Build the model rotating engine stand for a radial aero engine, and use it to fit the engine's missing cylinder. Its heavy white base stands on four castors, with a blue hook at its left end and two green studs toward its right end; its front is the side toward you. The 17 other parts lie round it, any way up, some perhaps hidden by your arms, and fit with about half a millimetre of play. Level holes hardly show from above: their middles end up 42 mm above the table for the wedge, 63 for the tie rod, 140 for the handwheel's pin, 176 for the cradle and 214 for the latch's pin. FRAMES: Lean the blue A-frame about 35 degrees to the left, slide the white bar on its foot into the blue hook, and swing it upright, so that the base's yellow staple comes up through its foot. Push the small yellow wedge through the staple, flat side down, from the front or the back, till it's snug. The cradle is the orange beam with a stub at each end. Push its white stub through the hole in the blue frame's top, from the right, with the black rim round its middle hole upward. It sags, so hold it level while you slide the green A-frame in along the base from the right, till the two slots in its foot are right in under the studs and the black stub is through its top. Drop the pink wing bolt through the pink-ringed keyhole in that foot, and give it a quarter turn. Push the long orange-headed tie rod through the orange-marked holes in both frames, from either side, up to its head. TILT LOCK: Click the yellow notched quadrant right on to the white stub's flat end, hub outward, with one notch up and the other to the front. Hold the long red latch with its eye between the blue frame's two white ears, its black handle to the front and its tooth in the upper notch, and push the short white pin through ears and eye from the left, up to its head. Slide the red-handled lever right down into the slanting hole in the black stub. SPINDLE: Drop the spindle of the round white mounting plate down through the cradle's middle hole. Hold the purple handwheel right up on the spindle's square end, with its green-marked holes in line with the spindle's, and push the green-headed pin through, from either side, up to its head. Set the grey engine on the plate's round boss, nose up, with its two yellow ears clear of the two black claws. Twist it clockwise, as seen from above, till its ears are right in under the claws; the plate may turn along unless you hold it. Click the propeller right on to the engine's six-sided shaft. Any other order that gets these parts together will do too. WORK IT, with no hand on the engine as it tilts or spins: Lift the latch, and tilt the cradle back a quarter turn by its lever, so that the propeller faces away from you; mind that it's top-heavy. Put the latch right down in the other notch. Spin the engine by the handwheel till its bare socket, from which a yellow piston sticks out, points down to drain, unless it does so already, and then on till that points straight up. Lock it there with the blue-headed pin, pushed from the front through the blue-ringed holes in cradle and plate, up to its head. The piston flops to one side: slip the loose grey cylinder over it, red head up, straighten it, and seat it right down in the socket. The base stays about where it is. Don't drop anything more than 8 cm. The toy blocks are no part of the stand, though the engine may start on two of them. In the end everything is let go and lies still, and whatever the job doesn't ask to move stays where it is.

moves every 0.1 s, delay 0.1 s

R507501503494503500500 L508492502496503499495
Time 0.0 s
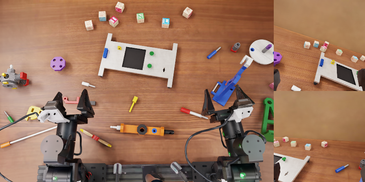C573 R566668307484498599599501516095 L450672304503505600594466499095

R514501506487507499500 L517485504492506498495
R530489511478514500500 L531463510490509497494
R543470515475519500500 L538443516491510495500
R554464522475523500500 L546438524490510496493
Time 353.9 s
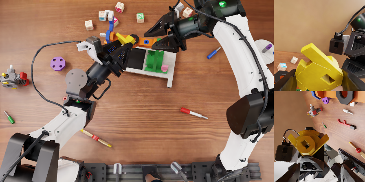C573 R509654338411546491546583468048 L494655338565488575559445440052

L507518494497504503490
L506518495497503502490
L506517495497503502490
L506517495496503502490
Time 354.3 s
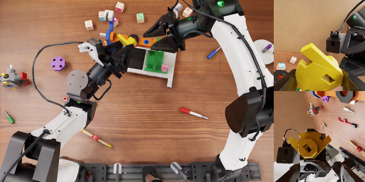C573 R508654338411545491546583468048 L494657337566489574558446440052

L505514496497503502490
L504508498
L502505499
L501502499
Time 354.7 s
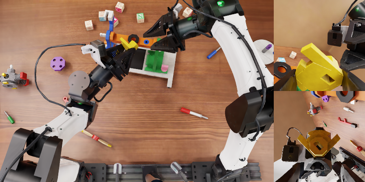C573 R508653338411545491546583468048 L496659336568491573558445440052

hold
hold
hold
hold
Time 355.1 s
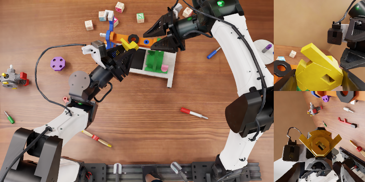C573 R508653338411545491546583469048 L496660336568491573558445440052

R492505500
R485510500
R486511499
R489514496495502499500
R491512498495503499500
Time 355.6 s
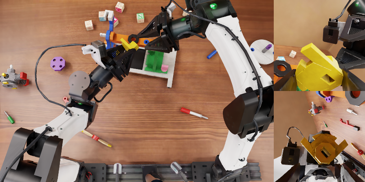C573 R503655338411544491545585473048 L496660336568491573558445440052

R492511496495503499500
R492507495496503498500
R494506495496503498500
R495504496497503498500
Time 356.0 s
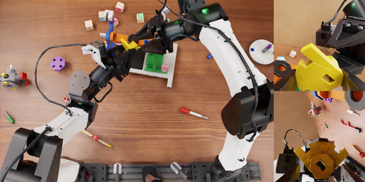C573 R499658338410543490544585471048 L496660336568491573558445440052

R499502497498503498500
R499502497498503498500
R498503497498503498500
R498503496498503498500
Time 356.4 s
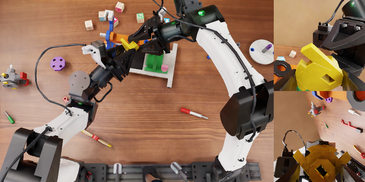C573 R497659338410543490544585470048 L496660336568491573558445440052

R500502496498503498500
R502500497499503498500
R503499497499503498500
R503498497500503498500
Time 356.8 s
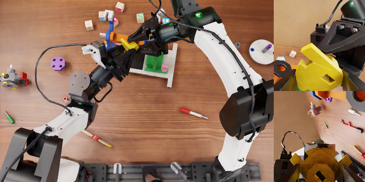C573 R496660338410543490544584469048 L496660336568491573558445440052

R503498497500502498500
R503496497
R502495498
R502497498
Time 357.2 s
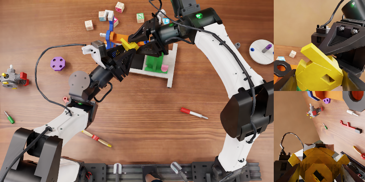C573 R497660337411544491545584469048 L496660336568491573558445440052

hold
R501502499
hold
hold
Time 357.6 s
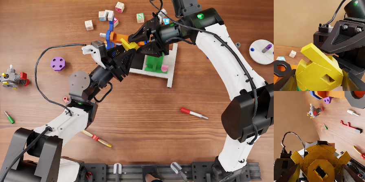C573 R497659337411545491545584469048 L496660336568491573558445440052

hold
hold
R501499501500500501467
R502499502500501501467
R502499501500501501484
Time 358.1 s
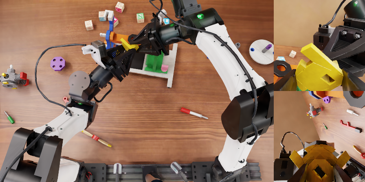C573 R497659337411545491545583468028 L496660336568491573558445440052

R502499501499501501488
R502499502500500501488
R502499502500500501488
R502498502
R501499501
R501499501
L500499500500500499514
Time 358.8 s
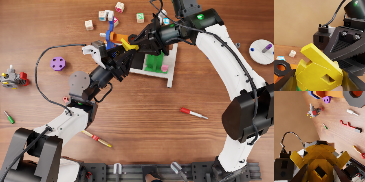C573 R497660337411545491545583468028 L496660336568491573558445439052

L500499500500500500512
L500500500500500500508
hold
hold
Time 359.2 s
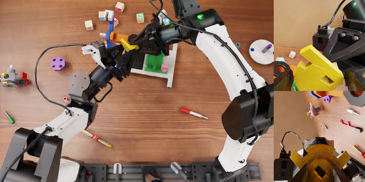C573 R497659337411544491545584468028 L496659336568491573557446439063

hold
L494502495
L488503491499499500500
L488503490
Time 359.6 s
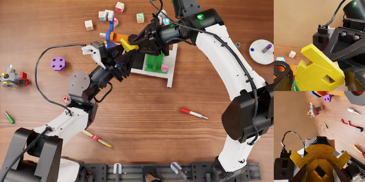C573 R497659336411544491544584468028 L495660335568492573558445440063

L487499489
L486499490
L486499489
L488499490
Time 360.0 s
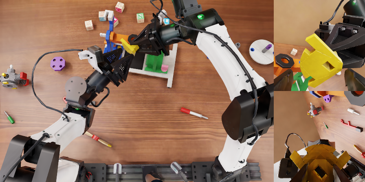C573 R497659337411544491544584468028 L492661332567492573558445440063

L490499491
L490500491
L490500491
L490498491
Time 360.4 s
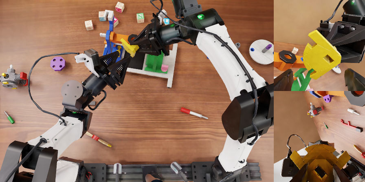C573 R497659337411544491544584468028 L490661330568492573559445440063

L491498493
L493498495
L495498497
L496498497
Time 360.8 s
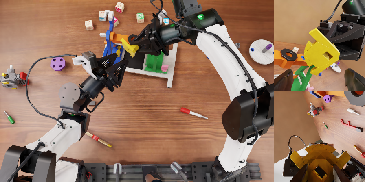C573 R497659337411544491544584468028 L489661329568492573558445440063

L495498498
L497498498
L498498499
hold
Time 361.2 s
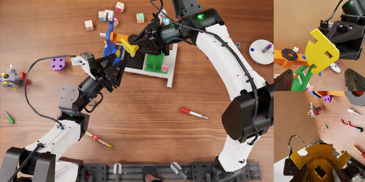C573 R497659337411544491544584468028 L488661328568491573558445440063

hold
hold
hold
R509498498505497499490 L499502496506501507493
R518494495511494499490 L497504491512502514493
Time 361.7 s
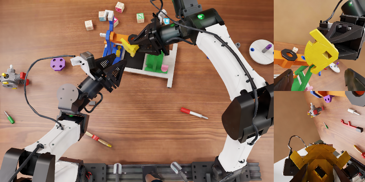C573 R498659336411544490545583468028 L488661328568491573558445440060

R518497488530485498490 L500508488526505527489
R513500481547476498490 L505510487537507538492
R508502472558468497490 L510515487546509545488
R509503466564464496490 L512519487551511549491
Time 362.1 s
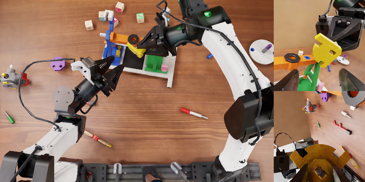C573 R503660333413549489549587503028 L488662324574491567565484426045

R509506465566460496490 L511521486556512549488
R508509463566457495490 L511519485560513548492
R507513463564455495490 L510518484564514545490
R508514463563453495490 L509516483567515542494
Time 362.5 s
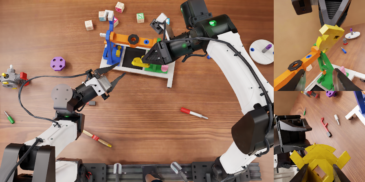C573 R507662324418557489535563569028 L490667320585497553547553429031

R508515463561453496490 L506515483567515538500
R508516464559452496490 L505513482567516534500
R504518468551457496490 L504511483561515528500
R500520473544462496490 L503509485554514522500
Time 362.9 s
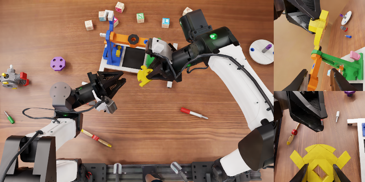C573 R509666314425565488496514599028 L491671314592499539512596473028

R495520480530473497490 L502507489541511516500
R493518484520482497490 L501505493531508511500
R495512488511490498490 L501503497520505507500
R498506489506494498490 L501502500512503504500
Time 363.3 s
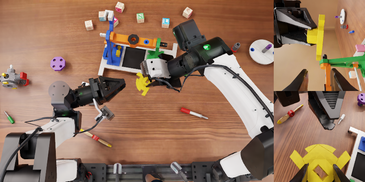C573 R507672311428568488474490596028 L491673311595500530498600507028

R500502490503497498490 L501502503506502502500
R499501491503498499490 L500502504
R499501490 L500502504
R499501490 L500501504
